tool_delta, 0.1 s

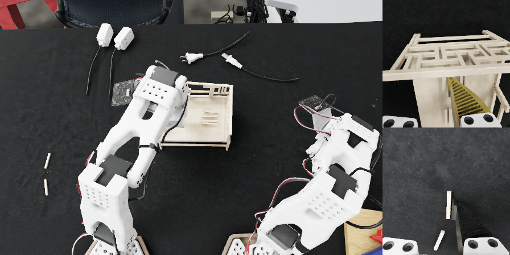R 255 533 184, 2 100 2, 91 -2 41, 9. L -24 470 252, 5 99 12, 4 -12 99, 4. Camera 545, 0 90 43, 100 0 0

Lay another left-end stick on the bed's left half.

R499496503500500500491 L500492496500500500513
